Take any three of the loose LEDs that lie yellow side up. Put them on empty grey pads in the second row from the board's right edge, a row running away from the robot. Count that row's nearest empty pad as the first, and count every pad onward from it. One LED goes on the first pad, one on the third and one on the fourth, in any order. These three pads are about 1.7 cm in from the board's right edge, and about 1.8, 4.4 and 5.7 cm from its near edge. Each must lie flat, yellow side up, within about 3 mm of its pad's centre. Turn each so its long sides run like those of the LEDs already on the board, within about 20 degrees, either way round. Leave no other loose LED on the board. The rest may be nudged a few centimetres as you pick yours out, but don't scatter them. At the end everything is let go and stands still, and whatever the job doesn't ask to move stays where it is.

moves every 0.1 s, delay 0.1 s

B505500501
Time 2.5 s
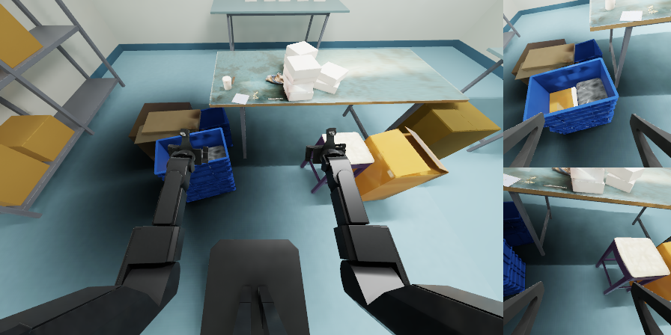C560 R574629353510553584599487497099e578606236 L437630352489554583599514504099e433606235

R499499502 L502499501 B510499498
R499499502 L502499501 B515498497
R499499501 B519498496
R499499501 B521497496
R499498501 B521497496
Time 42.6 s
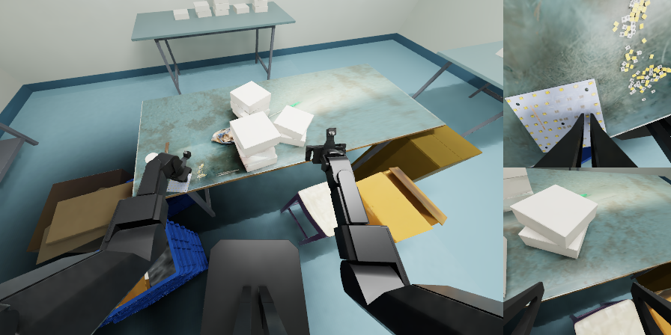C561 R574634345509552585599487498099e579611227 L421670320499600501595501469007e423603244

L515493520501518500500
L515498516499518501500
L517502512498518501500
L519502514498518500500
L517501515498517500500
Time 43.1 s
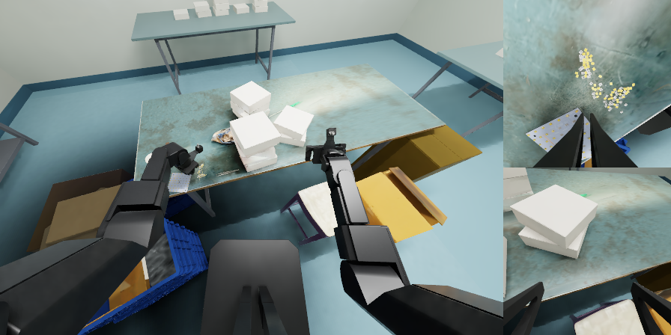C561 R574634345509552585599487498099e579611227 L430667330500600503579502439007e422598254

L514500513498514500500
L510501508498510500500
L509503504498510501500
L510503504498511500500
L510502505498510500500
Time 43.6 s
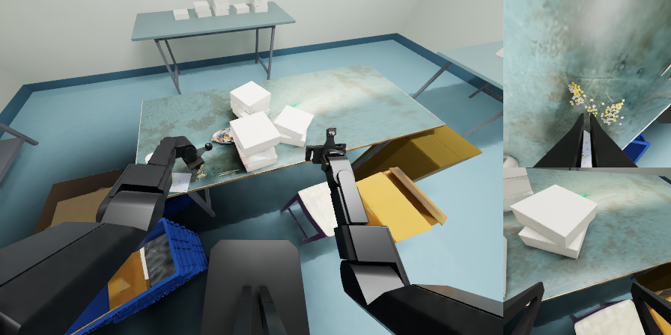C561 R574634345509552585599487498099e579611227 L435667335500600501564501423007e422593264

L507501505499507500500
L508504501499504499500
L508508497
L508509496
L507507498
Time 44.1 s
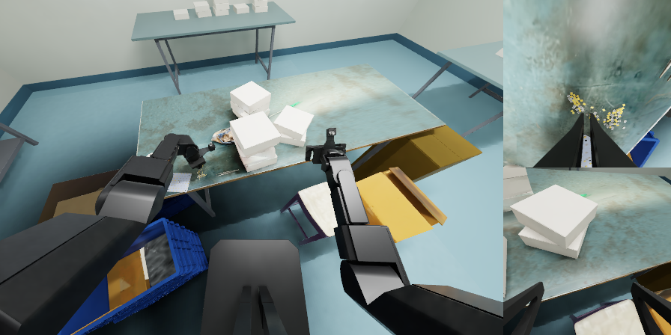C561 R574634345509552585599487498099e579611227 L435669336499600499559500419007e422590269

L508503500
L509501500
L509500501
L509500501
L509500501
L509500501
L509500501
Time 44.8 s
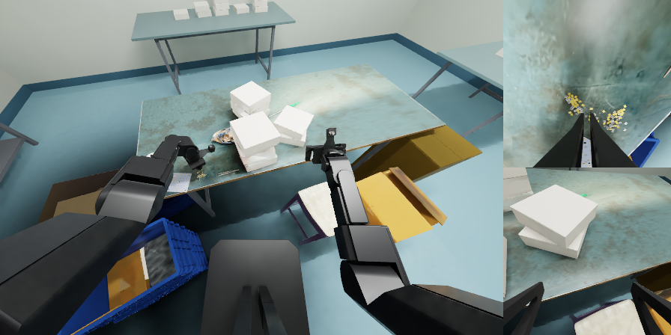C561 R574634345509552585599487498099e579611227 L436670336499600499558500419007e422590269

L507500501
L503500501
hold
hold
L501503500
L501506500
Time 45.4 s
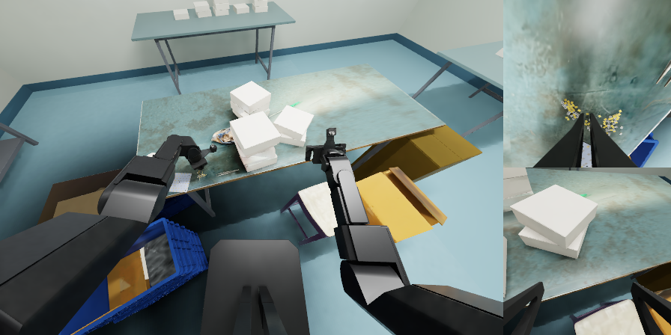C561 R574634345509552585599487498099e579611227 L437670336500600500558500419007e423590269

L501507498
L500504498
L500502499
hold
L499502499
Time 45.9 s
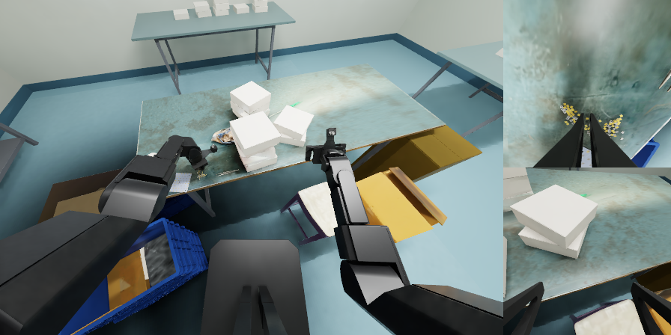C561 R574634345509552585599487498099e579611227 L437671336500600500558500419007e424589270

L499502498
L500501498
hold
hold
L500503499
L500505498
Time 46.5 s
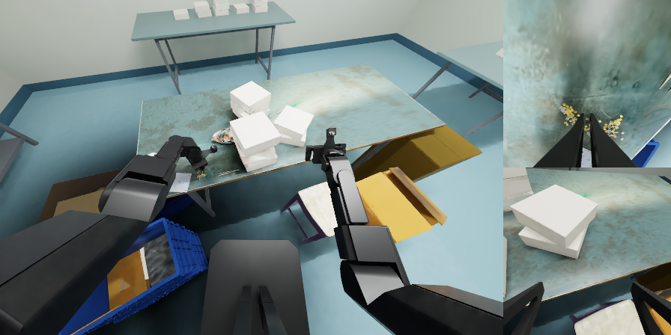C561 R574634345509552585599487498099e579611227 L437672336500600500558500419007e424589270

L499504497
L499502498
L499502498
L499502498
L499502498
L499502498
L499502498
L499501498
L499501498500500501495
L499501498500500501495
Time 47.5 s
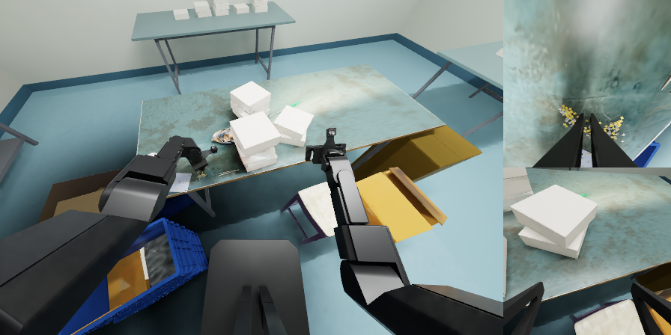C561 R574634345509552585599487498099e579611227 L437672336500600500558500419003e424589270

L500500500
hold
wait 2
L504491511504501499500
L509482521508503499500
L507484519507502500500
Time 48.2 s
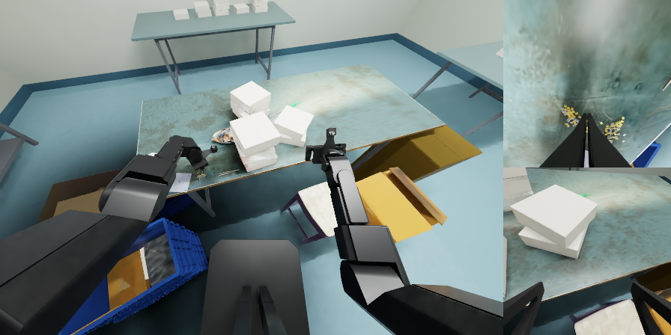C561 R574634345509552585599487498099e579611227 L438670338500600503557503418001e424589270

L504491510504501500500
L502497503
L502497503
L501497503
L501497503
L501498502
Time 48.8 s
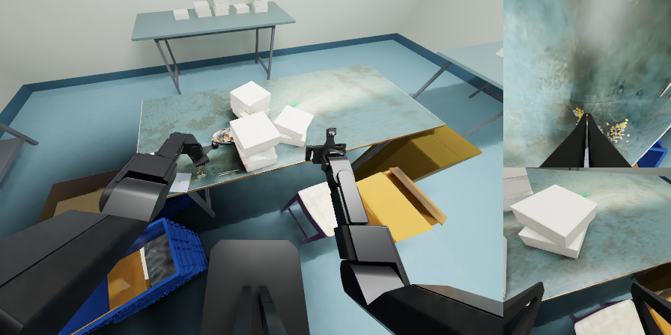C561 R574634345509552585599487498099e579611227 L439668341500600506557505418001e424590270

hold
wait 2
L495500494499492500500
L490499487499484499500
L488502480499480498500
L485504475499480498500
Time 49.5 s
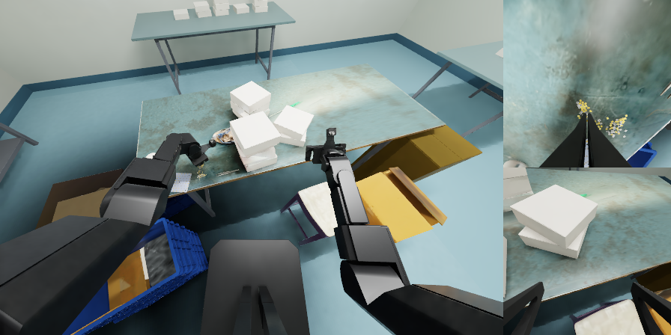C561 R574634345509552585599487498099e579611227 L435667337498600505571505429001e424594264

L485501477500480498500
L483498478500480499500
L484498477500481498500
L484499476500481498500
L483500475500480499500
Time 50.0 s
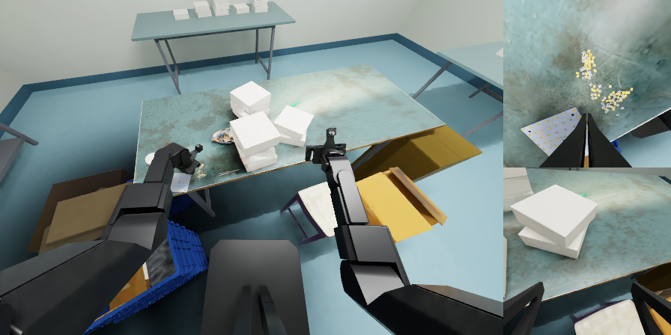C561 R574634345509552585599487498099e579611227 L427667326498600503591503459001e424602248

L483500475500480499500
L486500477499481498500
L488500481499484498500
L491500487500488499500
L493500488500489499500
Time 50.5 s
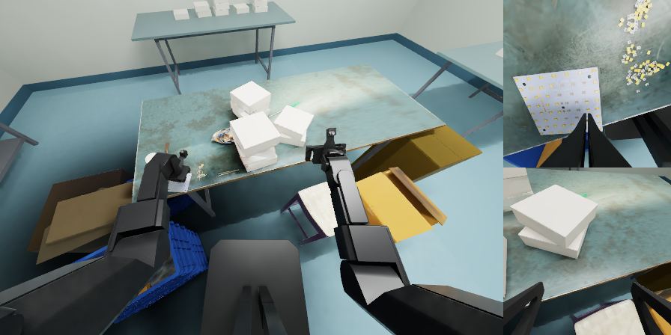C561 R574634345509552585599487498099e579611227 L419667316498600501599502490001e427607237

L494501488499488499500
L495502489499489499500
L496502491500492499500
L499504493500496500500
L502507493
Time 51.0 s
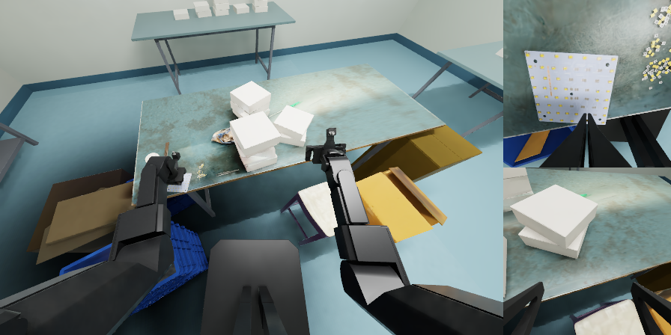C561 R574634345509552585599487498099e579611227 L417667313499600501600501503001e429608235

L505508494
L505509494
L503507494
L501506493
L500506494
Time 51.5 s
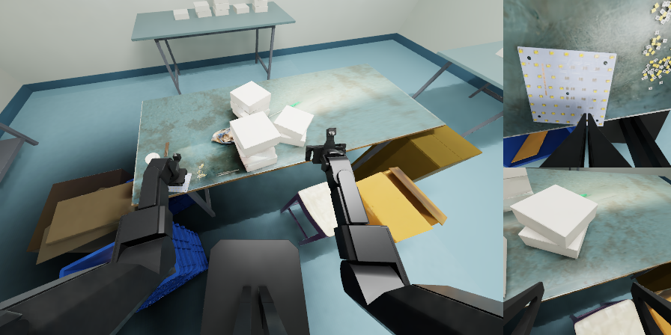C561 R574634345509552585599487498099e579611227 L418668312499600501600501504001e430609234

L500505494
L500505495
L501505495
L501504495
L501503497
L500502498
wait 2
L501503499
L502506498
